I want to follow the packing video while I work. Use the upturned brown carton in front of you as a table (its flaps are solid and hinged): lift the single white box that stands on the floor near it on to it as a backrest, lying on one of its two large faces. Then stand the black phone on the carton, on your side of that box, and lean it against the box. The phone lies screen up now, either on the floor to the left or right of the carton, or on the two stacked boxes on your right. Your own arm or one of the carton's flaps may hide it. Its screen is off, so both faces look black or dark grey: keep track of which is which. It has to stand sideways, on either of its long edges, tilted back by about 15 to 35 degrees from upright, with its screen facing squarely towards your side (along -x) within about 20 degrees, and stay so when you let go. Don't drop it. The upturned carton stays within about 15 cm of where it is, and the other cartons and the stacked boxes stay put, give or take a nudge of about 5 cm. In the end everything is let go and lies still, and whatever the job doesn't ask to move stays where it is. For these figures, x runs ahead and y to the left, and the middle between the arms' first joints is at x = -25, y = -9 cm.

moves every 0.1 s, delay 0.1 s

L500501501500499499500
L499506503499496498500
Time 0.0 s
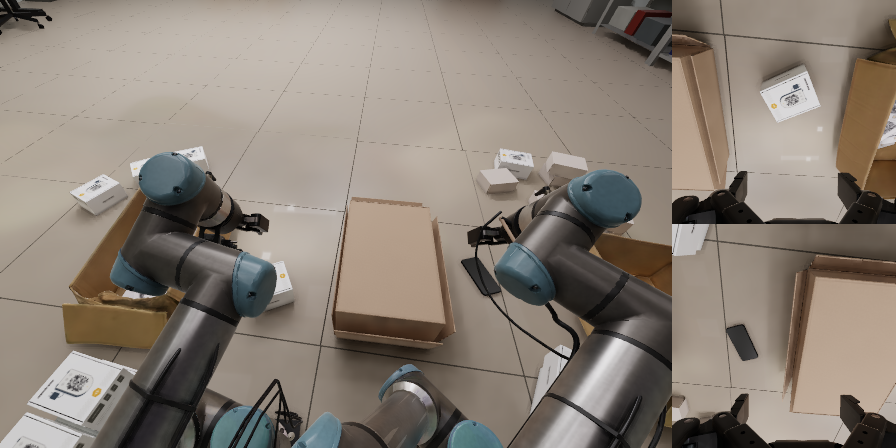C546 R593633362504587548400502505087 L448635372503587549400499506088

L499512506497492496500
L497521511495486493500
L496530515493480490500
L494539519491474487500
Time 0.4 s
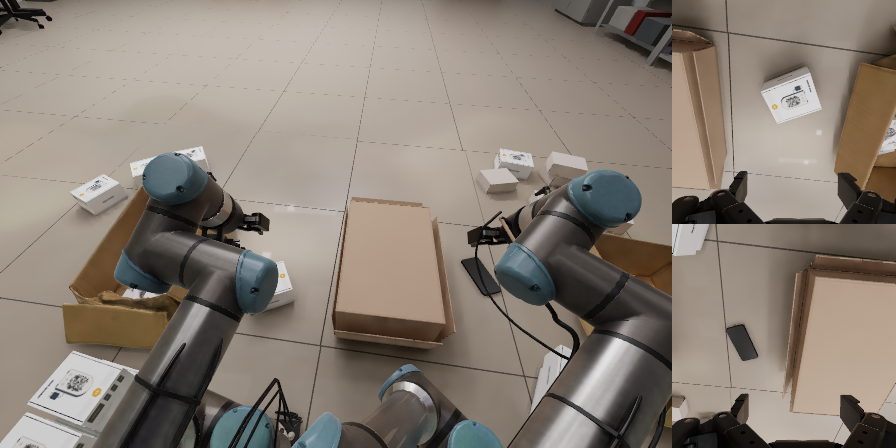C546 R593633362504587548400502505087 L447637373502588547400502500088

L491547521490468484500
L488555523488463482500
L484562523487458480500
L481569522486454479500
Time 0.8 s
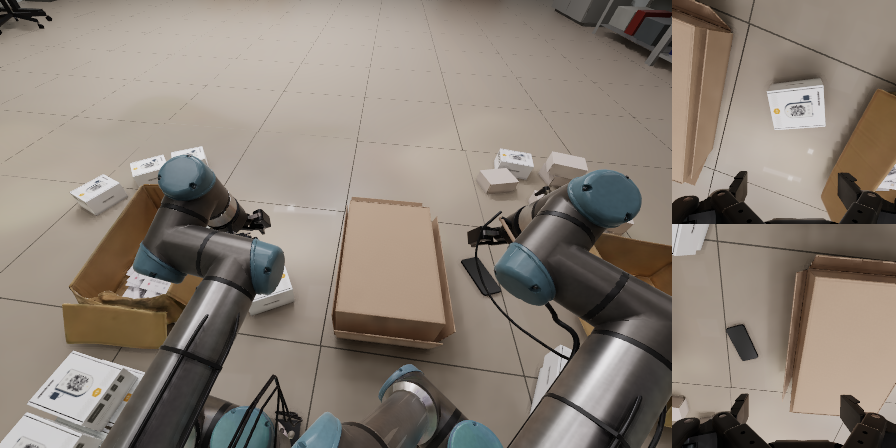C546 R593633362504587548400502505087 L446648378503591541404514475088

L478574520485451479500
L475578518484448478500
L472581514483446478500
L470583510483445479500
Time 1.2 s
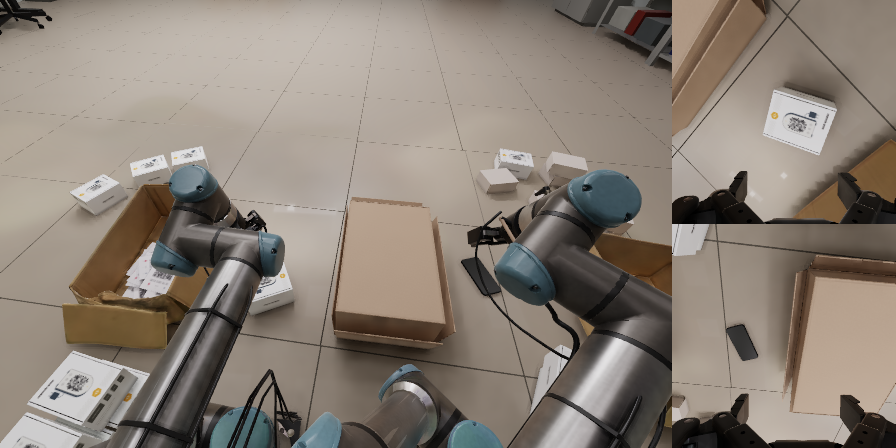C546 R593633362504587548400502505087 L441665383505595530425524438088

L468583506483445479500
L468582501483445481500
L469579497483446482500
L470575494483448483500
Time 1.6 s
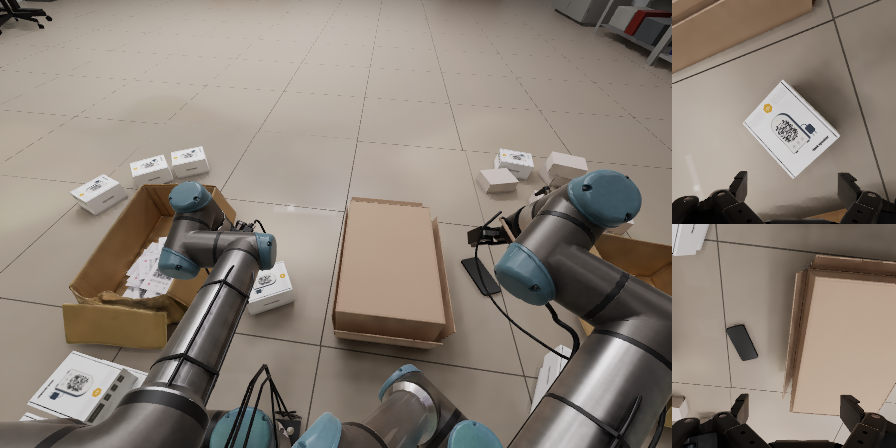C546 R593633362504587548400502505087 L433685385510597520465522409088

L472570491484451484500
L475563490485455486500
L478556489487461487500
L482547489489466489500
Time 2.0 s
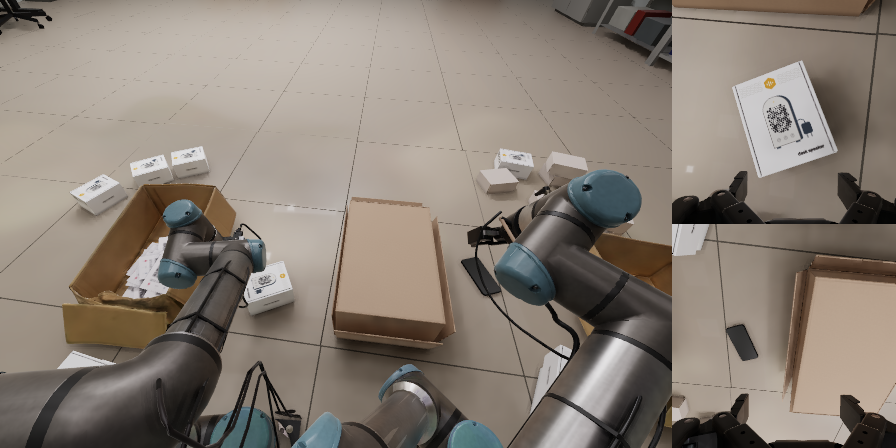C546 R593633362504587548400502505087 L427702384517598512508511401088

L485538490491473492500
L489527492493480494500
L493517495495488496500
L496510497497493498500
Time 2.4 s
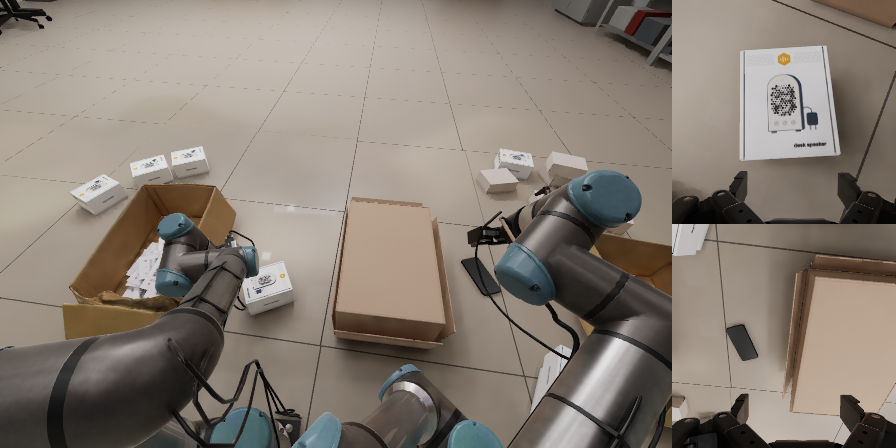C546 R593633362504587548400502505087 L423711381522597509532502405088

L498505498499496499500
L499503499
hold
hold
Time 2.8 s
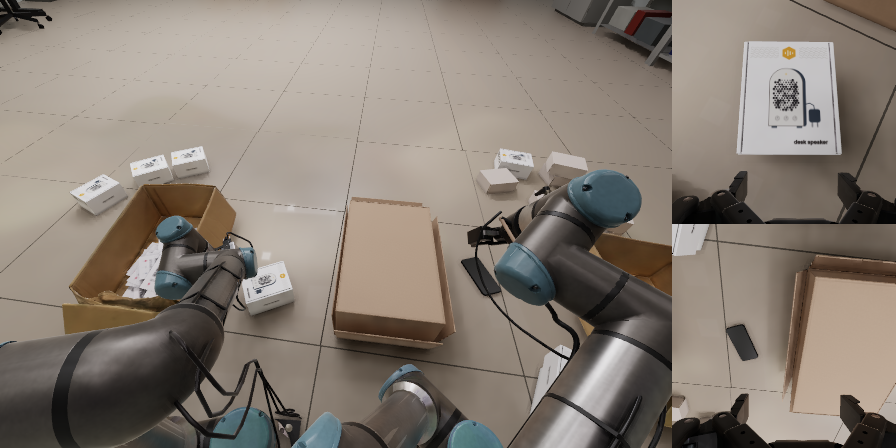C546 R593633362504587548400502505087 L422713381522597509536500407088

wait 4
R500500501
R498501503500501502500
R496502507499502503500
R494503513499503506500
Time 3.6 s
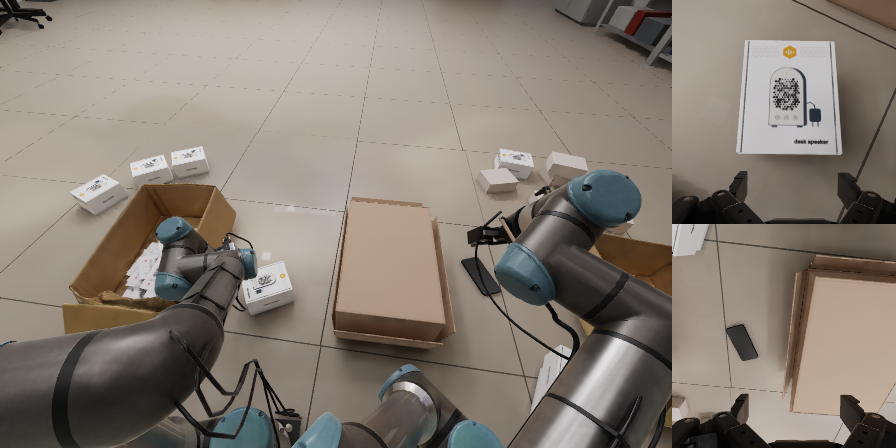C546 R593633362504587548400502505087 L422713381522597509537500407088

R491504519499505508500
R487506524498507511500
R483508530497508513500
R478510535496510515500
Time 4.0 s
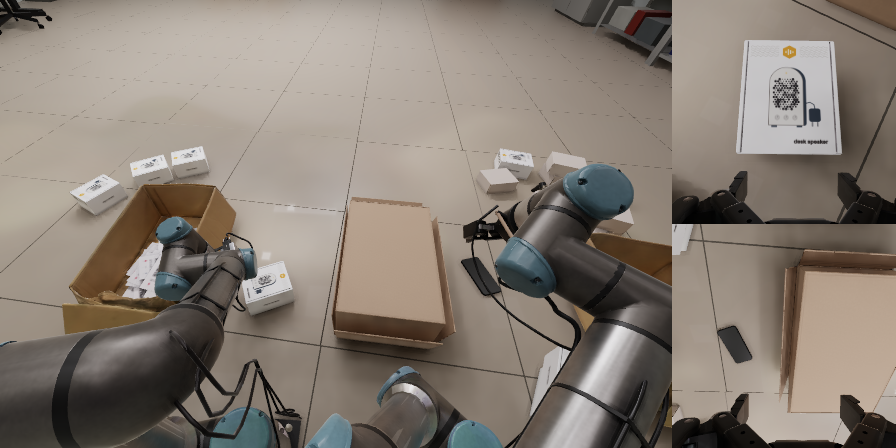C546 R591634366500588547400495509087 L422713381522597509537500407088

R473513539495511516500
R468516544493512517500
R462520547492514518500
R455524550490515519500
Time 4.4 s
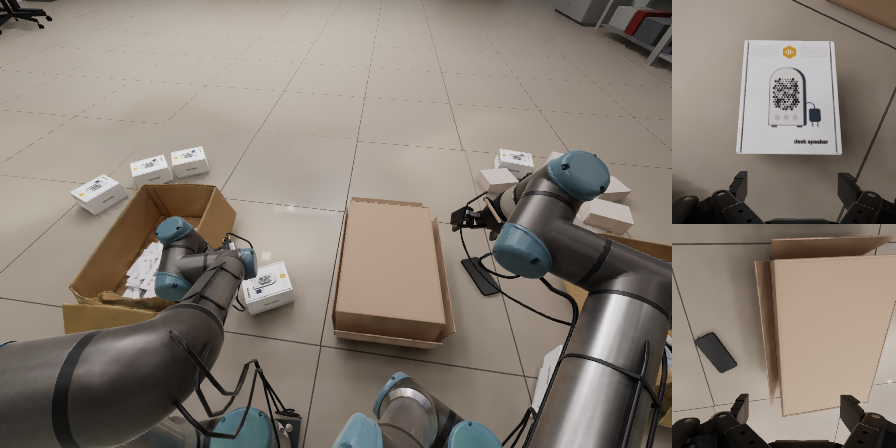C546 R585637375492590544403483518087 L422713381522597509537500407088

R448528552488516519500
R440532553487517519500
R432536553485518519500
R425540552483518518500
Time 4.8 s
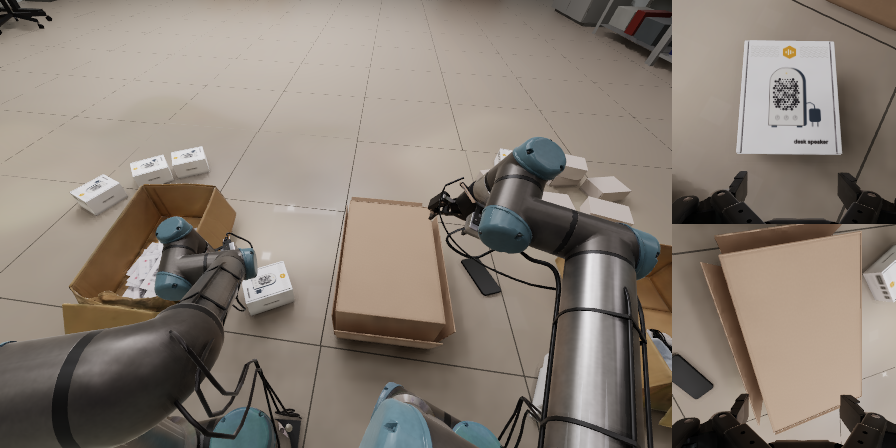C546 R573644387483591537410470533087 L422713381522597509536500407088

R417544550482519516500
R410548546481519515500
R404552541480520513500
R399556535479520511500
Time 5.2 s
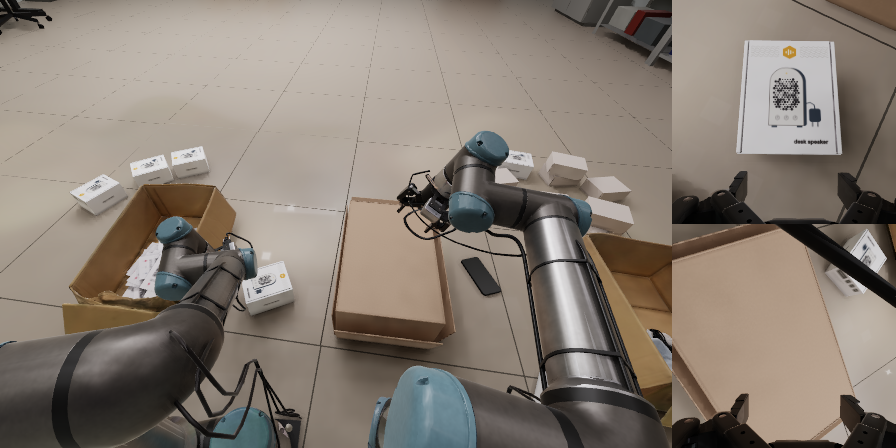C546 R554654399475593527422464551087 L422713381522597509537500407088

R395559529479520509500
R393561522479520507500
R391563515479519506500
R392564508479519504500
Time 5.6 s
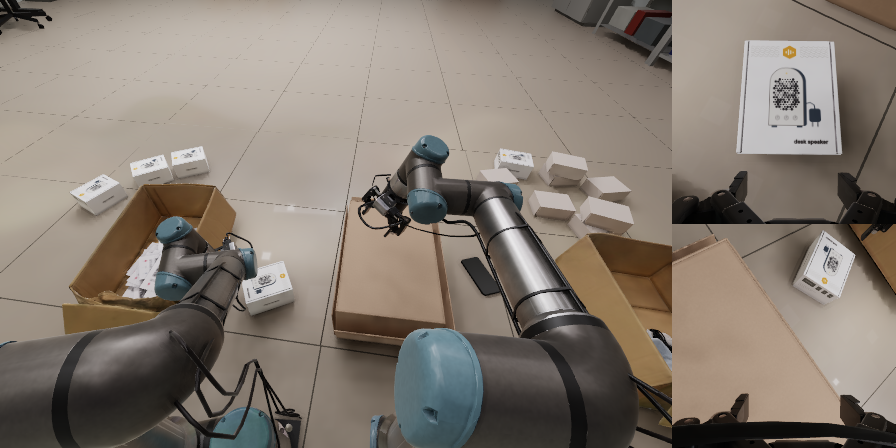C546 R529668407470594515435468569087 L422713381522597509537500407088

R393564501480518502500
R397563495481517501500
R402561489482516499500
R408558485484515498500
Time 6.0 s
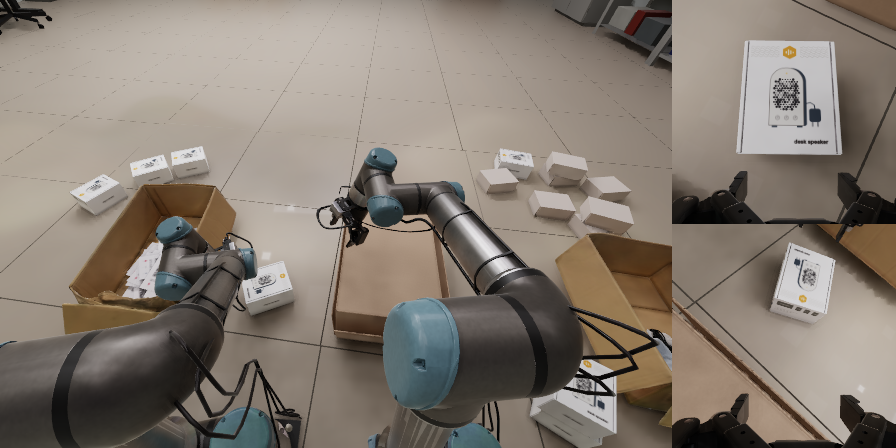C546 R504683408469595503447480582087 L422713381522597509537500407088

R416555482485514498500
R424550480487512497500
R434545480489511497500
R445538482491509497500
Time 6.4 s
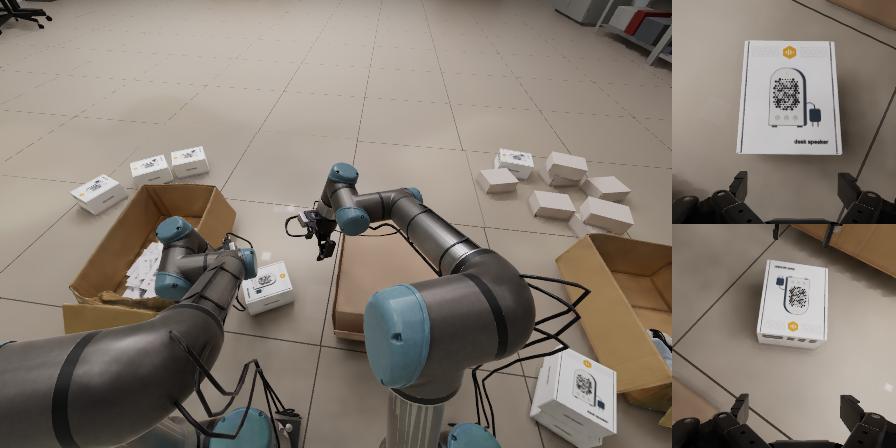C546 R483696404470595495457492590087 L422713381522597509537500407088

R457530485493507497500
R469522489495505498500
R480514493497503499500
R489508496
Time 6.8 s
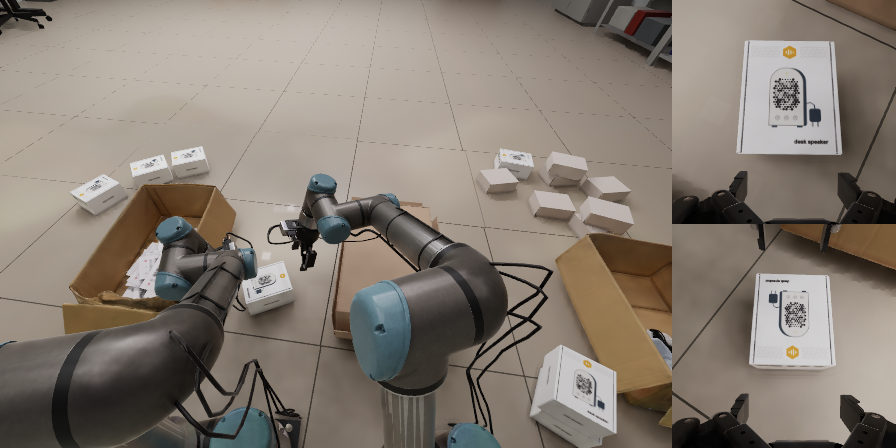C546 R472704400472596490463499593087 L422713381522597509537500407088

R494504498
R497502499
R498501500
hold
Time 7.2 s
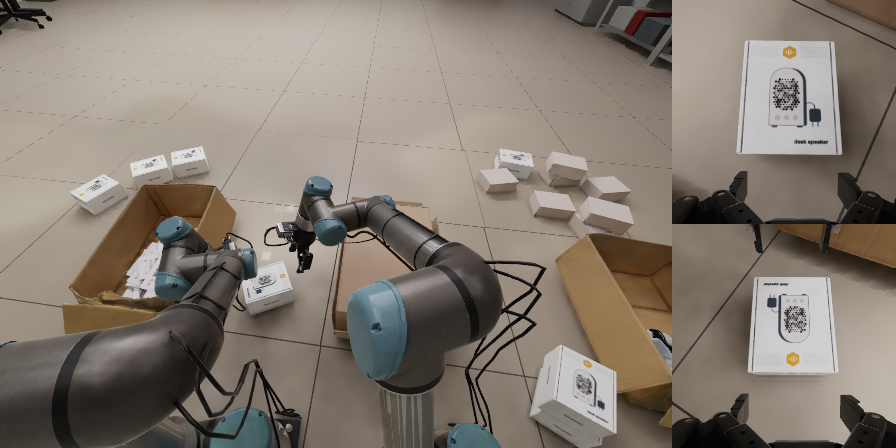C546 R470705399472596490464500593087 L422713381522597509537500407088

hold
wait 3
R499506500500500500460 L500504500
R499512500500500500460 L500509501
R498517500500500500460 L500513501
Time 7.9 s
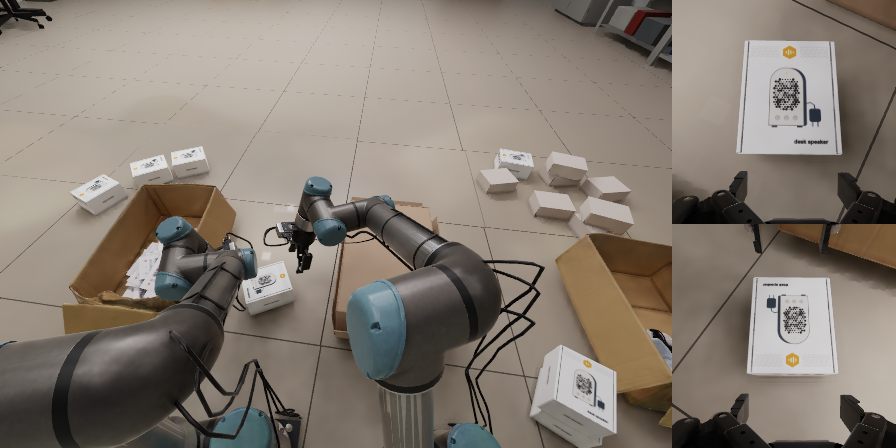C546 R469706399472595490464500593087 L422713381522597509537500407088

R498522499 L500517501
R498523499500500500460 L501518501
R498524499500500500460 L501519501
R498525498500500500460 L501519501
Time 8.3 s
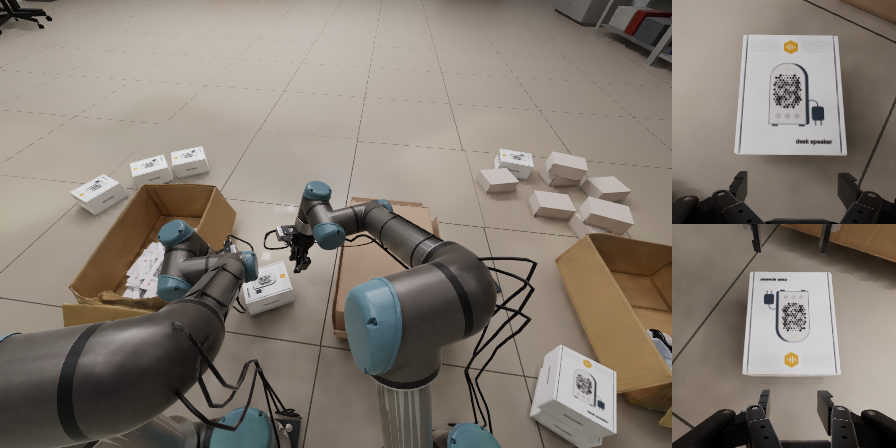C546 R469710399472595490464499593048 L422717381522597509537500407088

R498525498500500500460 L501519501
R498525498499500500460 L501519501
R499524498499500499471 L501518501
R499519499499500499485 L501514501
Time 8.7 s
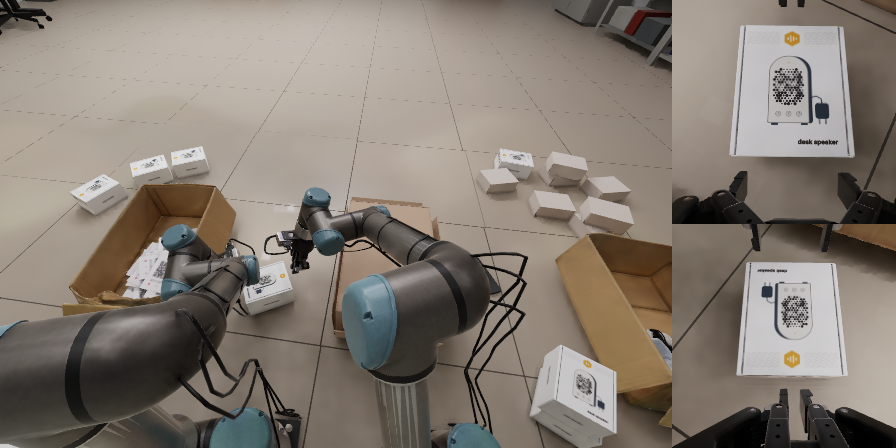C546 R468716399472595490464499593012 L422721381522597509537500407088

R499517499500500499492 L501513500
R500516499 L501513500
R500516498 L501513500
R500516498 L501512500
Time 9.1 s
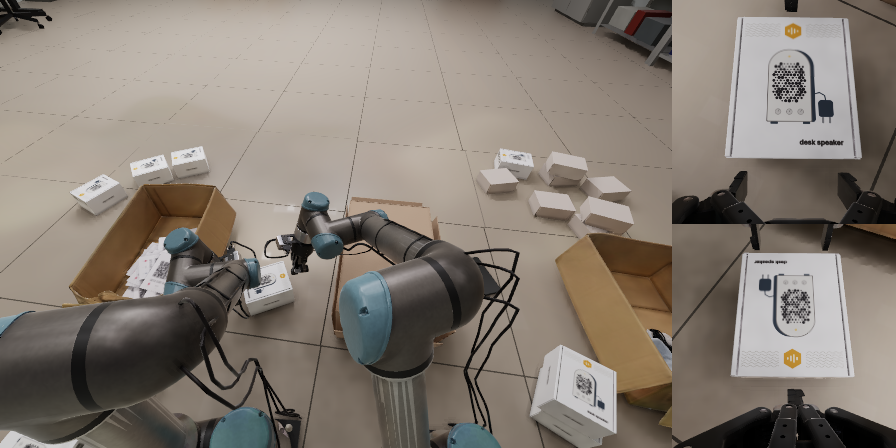C546 R468720399472596490464500593000 L423724382522597509537500407088

R500515498 L501512500
R500514498 L501511500
R500513498 L501510500
R500512499 L501509500
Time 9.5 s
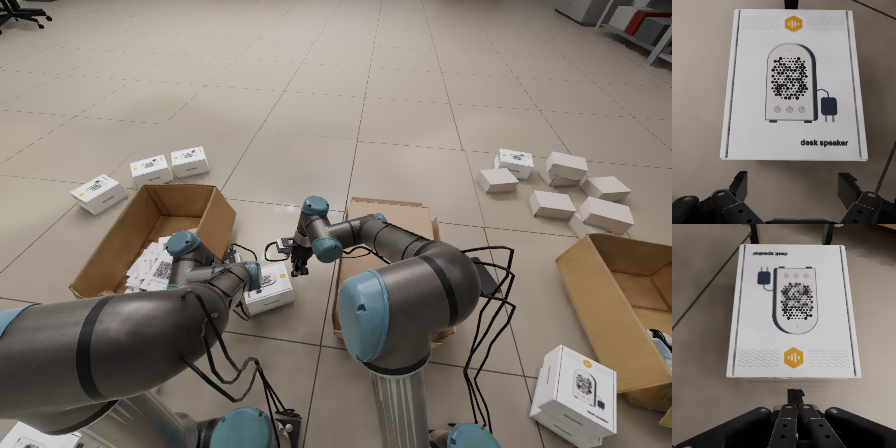C546 R467723399473596490464499593000 L423727382522597509537500407088

R500511499 L501508500
R500510499 L501507500
R500508499 L501506500
R500506498 L502505501
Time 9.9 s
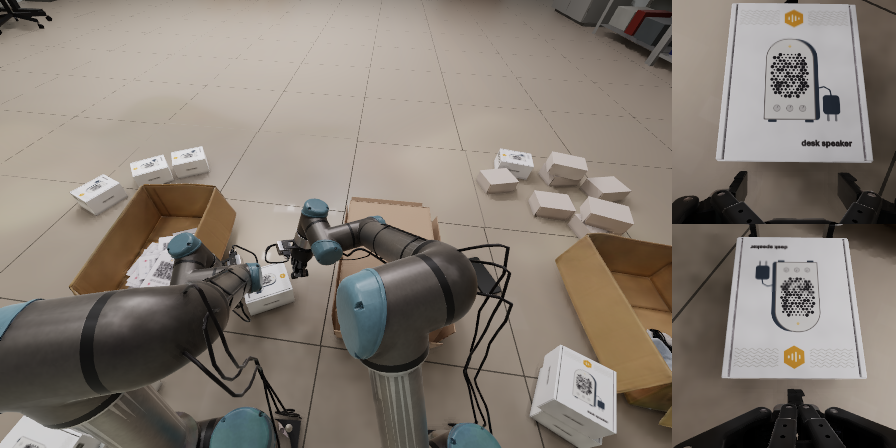C546 R467726399473596490464499593000 L423729382522597509537500407088

R499505498 L502505501
R498504497 L503504501
R497504497 L503504501
R497504497 L504504501
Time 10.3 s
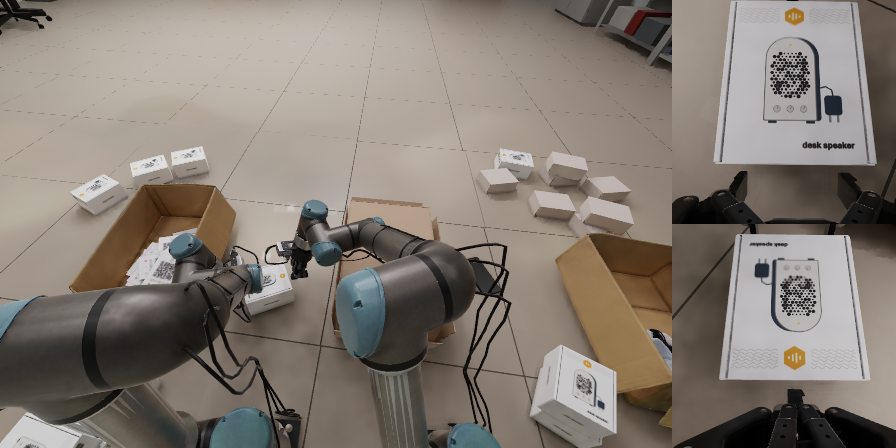C546 R467727399473596490464499593000 L423730382522597509537500407088

R497503497 L504503501
R498503497 L504502502
R498502497 L504502502
R498502497 L504501502
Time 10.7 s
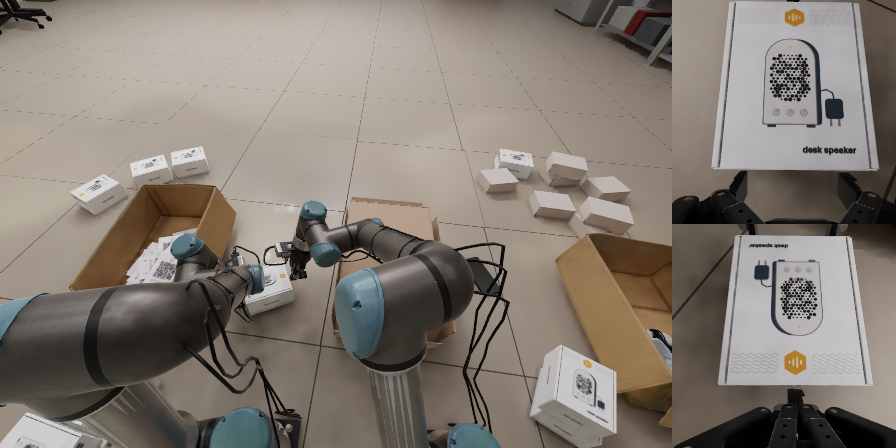C546 R466727398473596490464499593000 L424730382522597509537500407088

R497502497 L504501501
R497501498 L504501501
R497501498 L504501501
R497501498 L504501501
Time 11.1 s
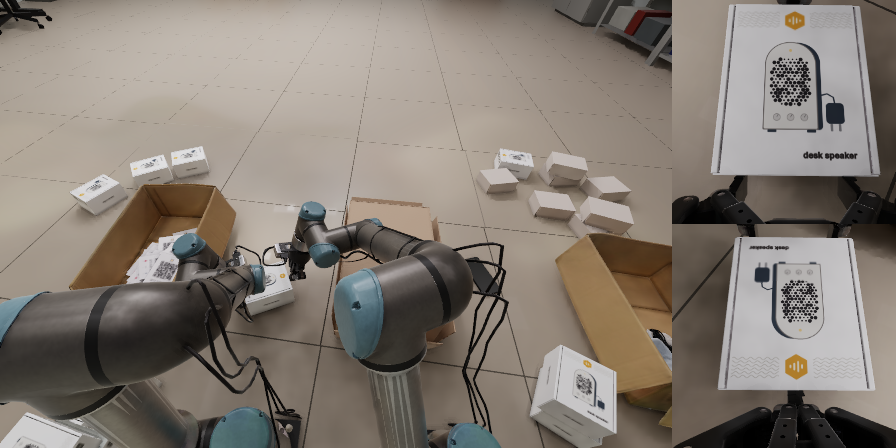C546 R465727398473596490464499593000 L425730383522597509537500407088

R497500498 L504501502
R497500498 L503501501
R498500498 L503501501
R498500498 L503500501
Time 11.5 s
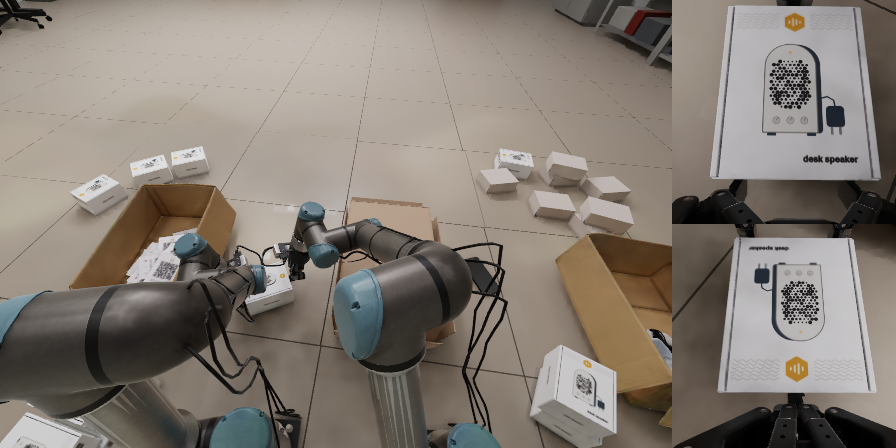C546 R465728398473596490464500593000 L425730383522597509537500407088

R498500498 L503500501
R498500498 L503500501
R497500498 L503500501
R497500498 L503500501
R497500498 L503500501
R497500498 L503500501
R498488498 L503488501
R498476498 L503476501
R502453498 L507453501
R505431499 L510433502
R515419498 L520420502
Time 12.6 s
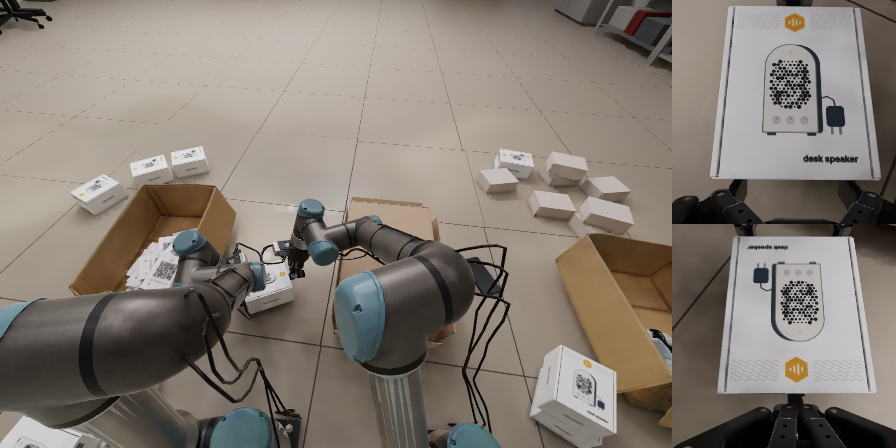C546 R465723398473596490464500593000 L426726383522597509537500407088

R524411498 L529413501
R521430498 L526431501
R531433497 L536434500
R540435497 L545436500
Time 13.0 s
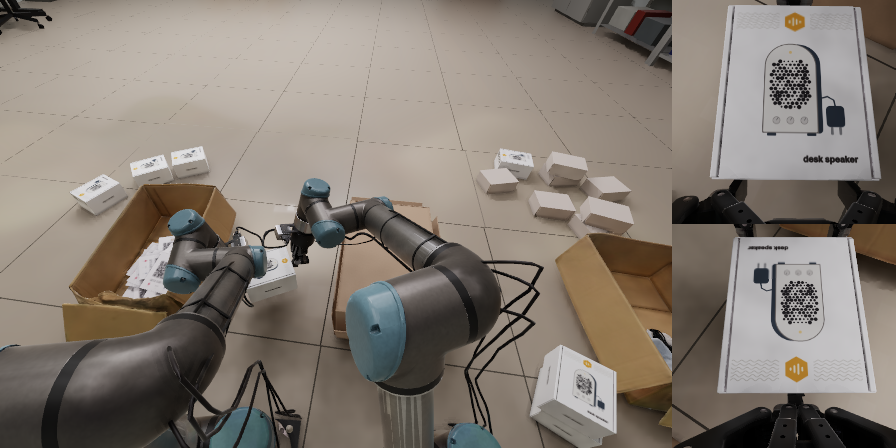C546 R470704398473596490464500593000 L431707383522597509537500407088

R551434498 L557434501
R542447498 L548448501
R548447498 L553447501
R547451497 L552451500
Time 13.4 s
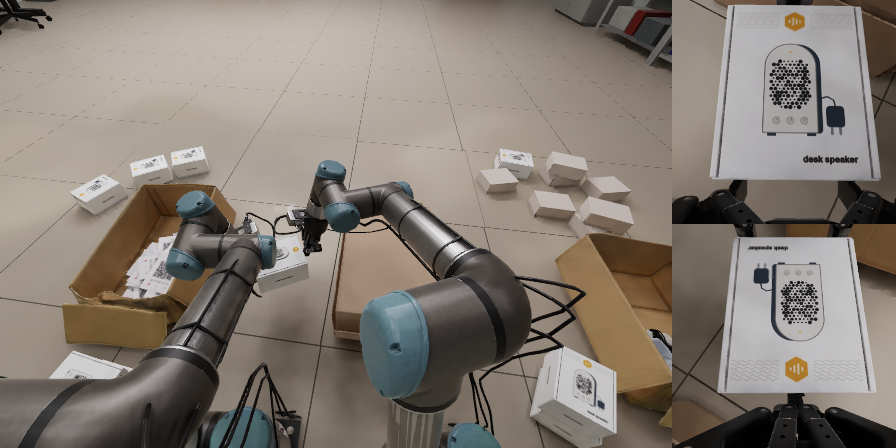C546 R481690398473596490464500593000 L441693383522597509537500407088

R549450497 L554451500
R537462497 L543462500
R525473497 L530473501
R513484498 L519484501
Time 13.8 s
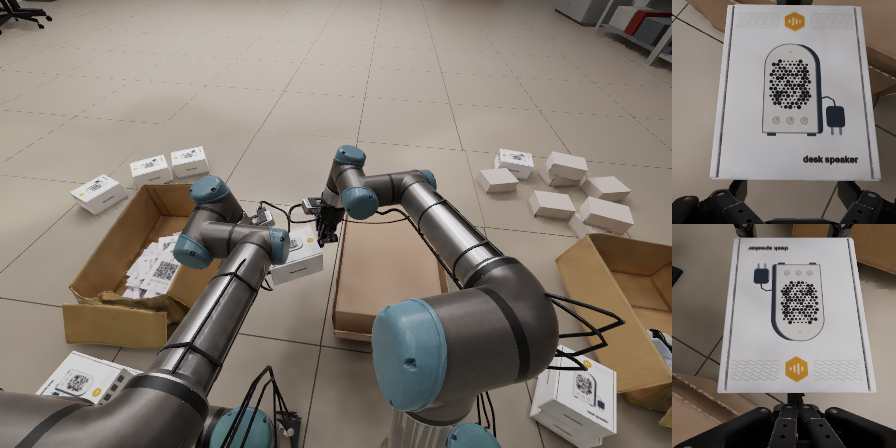C546 R492680398473596490464500593000 L452682383522597509537500407088

R505491498 L511491501
R501495498 L507495501
R499496498 L505496501
R498497498 L504497501
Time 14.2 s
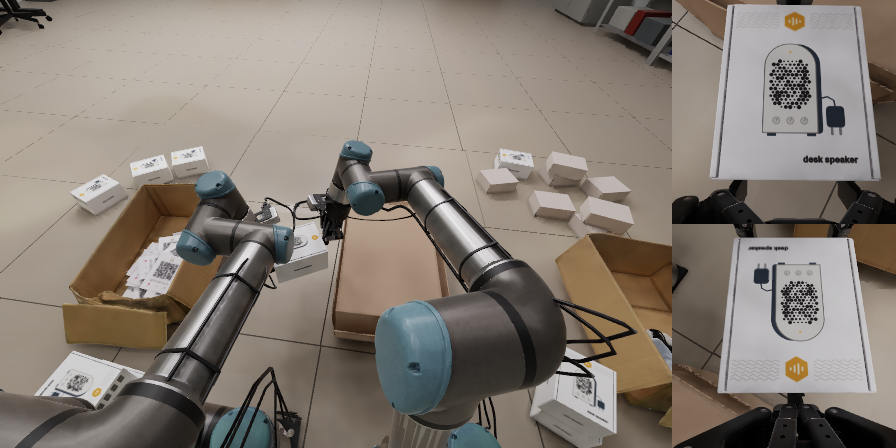C546 R495677398473596490464500593000 L455680383522597509537500407088

R498497498 L504497501
R498498498 L503498501
R504498497500501501500 L509498502500502499500
R510498497 L514498503
R515498496500503501500 L519498503500504499500
R519499496500503501500 L523499503500504499500
R521499495500504501500 L525499503500504499500
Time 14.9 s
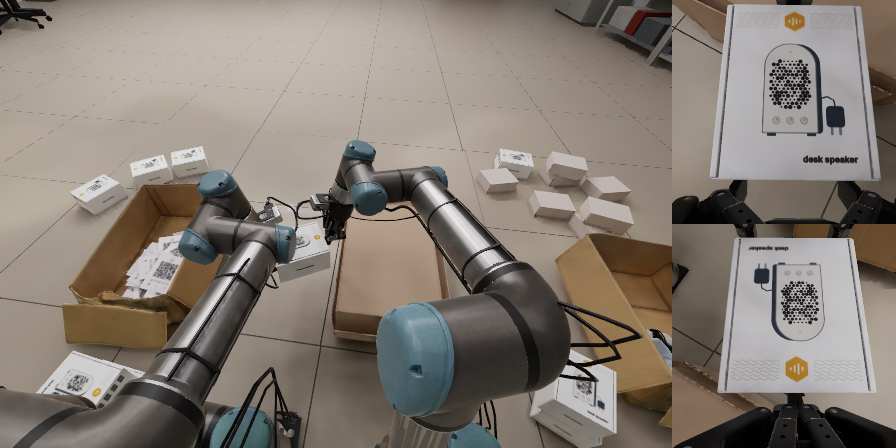C546 R497677398473596490465500594000 L457680383522597508536500407088

R522499495500504501500 L526499503500504499500
R522499495500504501500 L526499504500504499500
R519499496500503501500 L523499503500504499500
R519499496500503501500 L523499504500504499500
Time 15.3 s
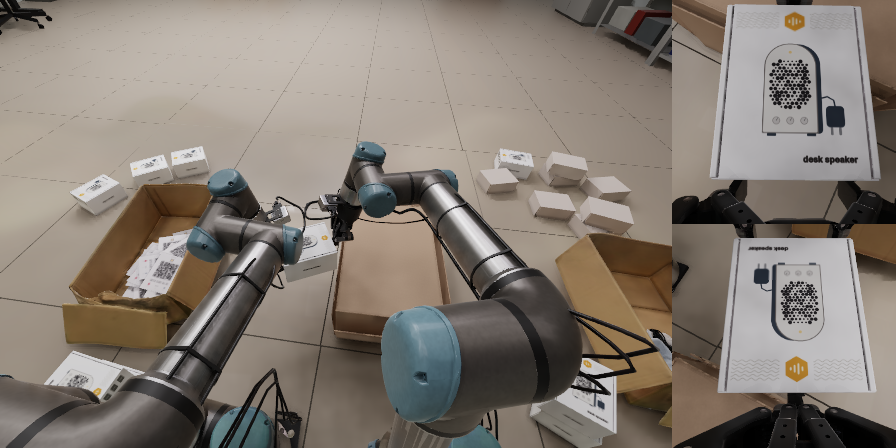C546 R503677397473596491468500595000 L463680383522597507533500405088

R519499496500503501500 L523499504500504499500
R520499496500504501500 L524499504500504499500
R521499495500504501500 L525500504500505499500
R522500495500504501500 L526500504501505499500
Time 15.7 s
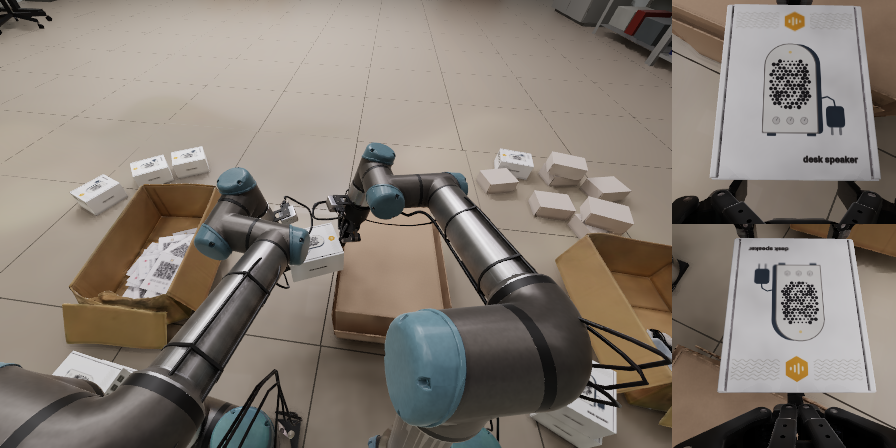C546 R508677396472596492471500596000 L467680384523597506530499405088

R522500495500504501500 L526499503501505499500
R523500495500504501500 L526499503501505499500
R519499496500503501500 L523499503500504500500
R519499496500503501500 L523499503500504500500
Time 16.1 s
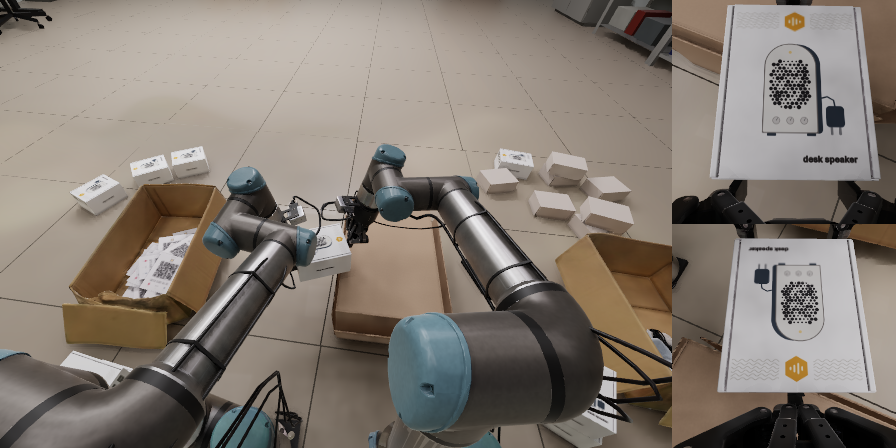C546 R514677396472596493474500597000 L473680385523597506526500403088

R519499496500503501500 L523499503500504500500
R520499496500504501500 L524500503500504499500
R521500495500504500500 L525500503500504499500
R522500495500504500500 L526500504500504499500
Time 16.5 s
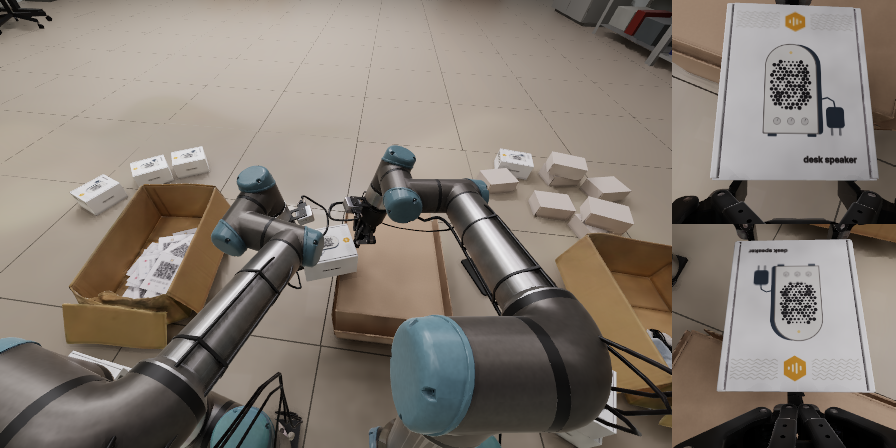C546 R519677395471596494477500597000 L478680385523597505523500403088

R523500495500504500500 L527499504500504499500
R523500495500504500500 L527499504500504499500
R520500496500503501500 L524499503500504499500
R520500496500504501500 L524499503500504499500
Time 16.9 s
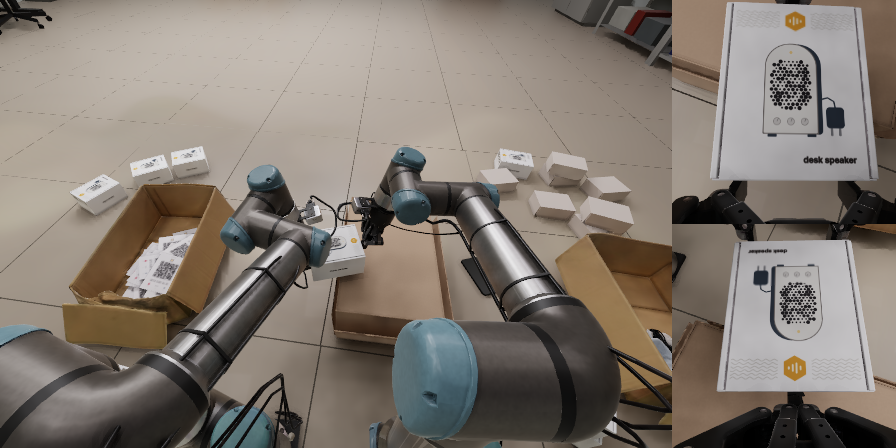C546 R524677394472596495481500598000 L483680386523597504520500402088

R520500495500504501500 L524499503500504499500
R521500495500504501500 L525499503500504499500
R522500495500504501500 L526499503500504499500
R522500495500504500500 L526499504500504499500
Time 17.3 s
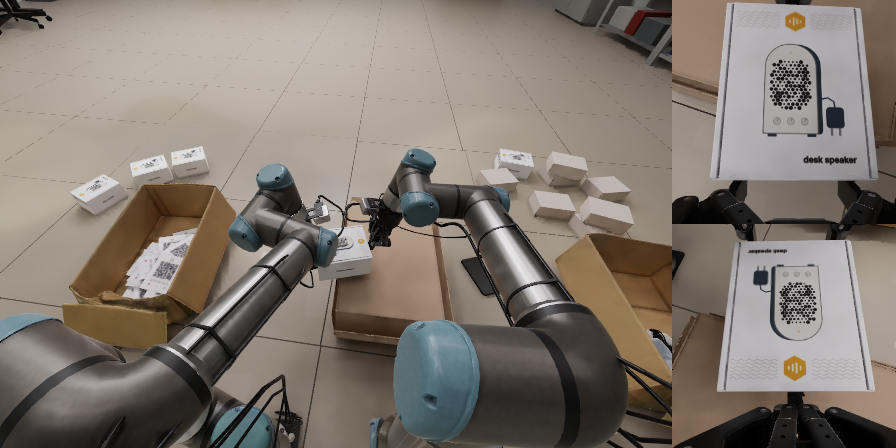C546 R530677394471596496484499599000 L488680387523597504517499401088

R523500495499504500500 L527499504500505500500
R523500495499504500500 L527499504500505500500
R520500496499503500500 L524499503501504500500
R519500496500503501500 L524499503501504499500
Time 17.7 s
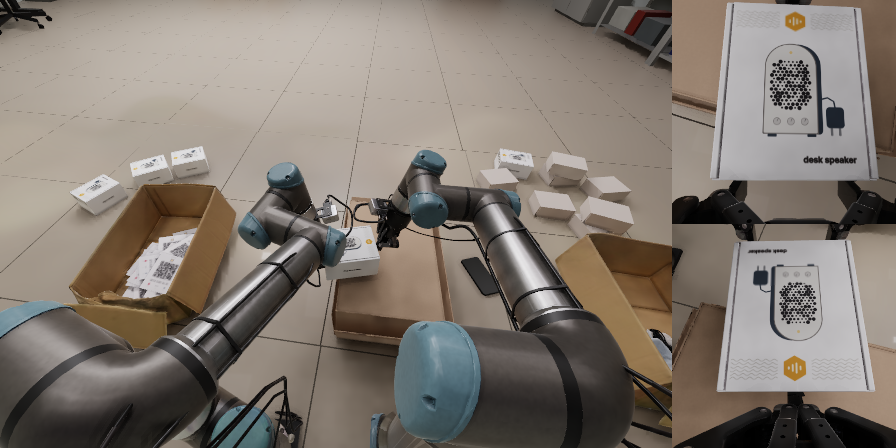C546 R536677393471596496487500599000 L494680387523597503514499401088

R520500496500503501500 L524499503501504499500
R521500495500504501500 L525499503500504499500
R522500495500504501500 L526499503500504499500
R522500495500504501500 L526499503500504499500
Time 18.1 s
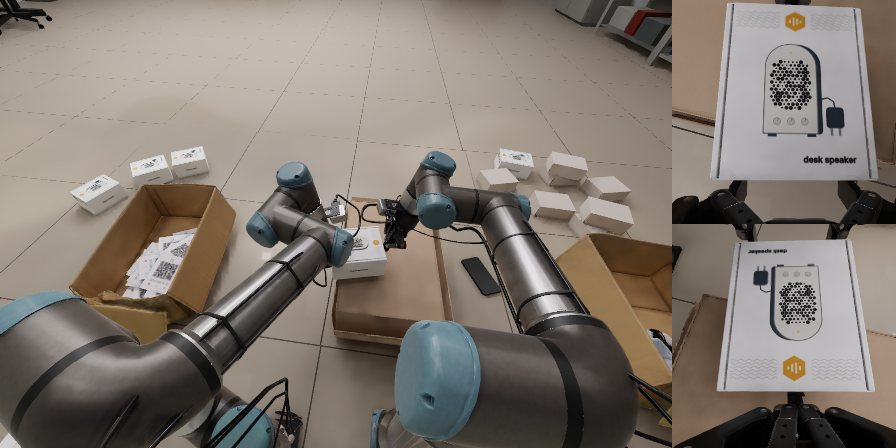C546 R541677392471596497490500599000 L499680388523597502511500401088

R523500495500504500500 L527499503500505499500
R523500495500504500500 L527500503500505499500
R520500496500504500500 L524500503500504500500
R520500496500504500500 L524500503500504500500
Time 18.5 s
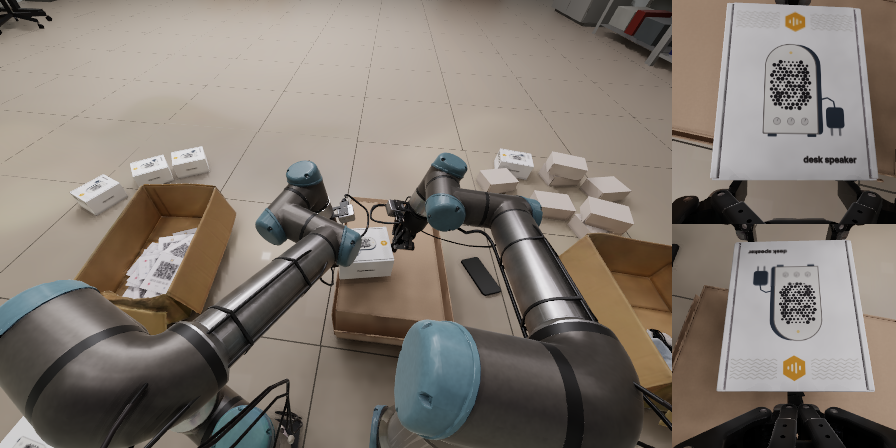C546 R546677392471596498493500600000 L504680389524597502507500400088

R520500496500504500500 L524499503500504500500
R521500496500504501500 L525499503500504499500
R522500495500504501500 L526499503500504499500
R523500495500504501500 L527500503500504499500
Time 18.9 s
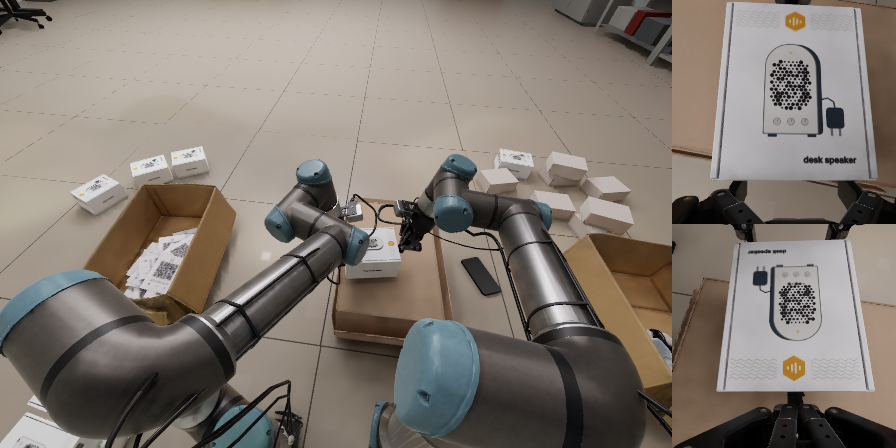C546 R552677391471596499497500600000 L509681389523597501504500400088

R523500495500504501500 L527500503500505499500
R523500495500504500500 L527500503500505499500
R520500495500503500500 L524500503500504500500
R520502496500503500500 L524501502500504500500
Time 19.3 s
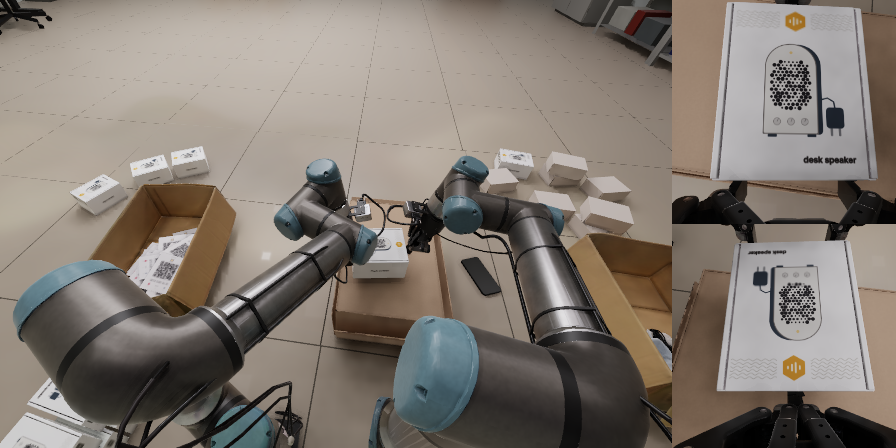C546 R557677390471596500500500600000 L515681390524597500501500400088

R519503496 L524502502500503500500
R519505496500503500500 L523503502500503500500
R518505496 L523504502
R517505497 L521504502500503499500
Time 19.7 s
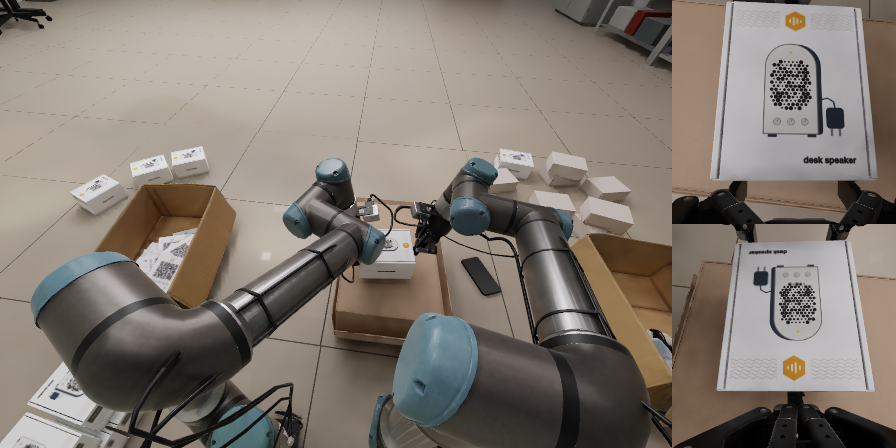C546 R562678390471596501502500600000 L520681391523597499498500400088

R516504497500502501500 L520504502
R514504497 L518503502
R513504497500502501500 L517503501
R512504497 L516502501500502499500
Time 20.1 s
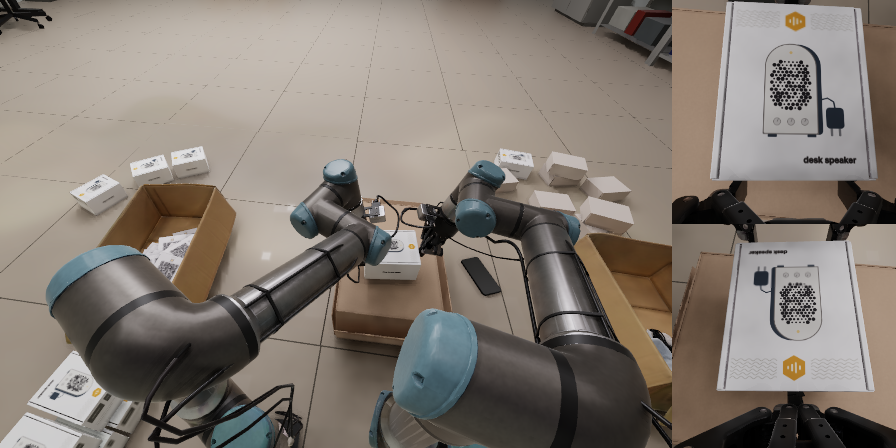C546 R567679389471596502504500600000 L524682391524597499496500400088

R510503497 L514502501
R509503498500502500500 L513502501
R508502498 L512502501
R506503498 L510503501
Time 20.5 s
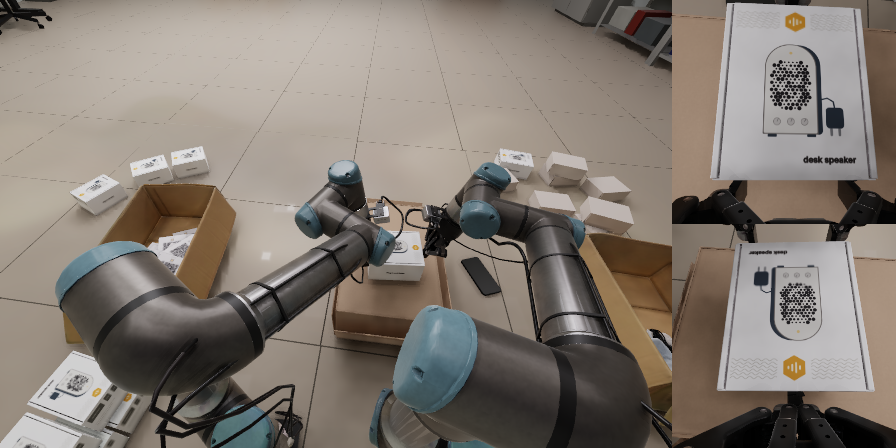C546 R569680389471596502505500600000 L527683391524597499495500400088

R504504498 L508503501
R503505498 L506504500
R502505498 L505504500
R501506498 L505504500
